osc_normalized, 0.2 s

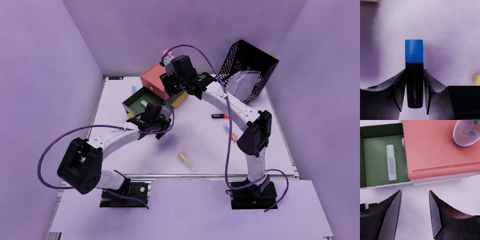R 414 86 271, 62 57 -53, 67 -74 0, 42. L 288 125 83, 50 -37 -78, -59 -81 1, 27. Camera -127 20 854, 52 2 -85, 0 -100 -2

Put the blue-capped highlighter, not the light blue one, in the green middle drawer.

[0.000, 0.000, 0.000, 0.000, 0.000, 0.000, -0.03, 0.000, 0.000, 0.000, 0.000, 0.000, 0.000, 1.00]
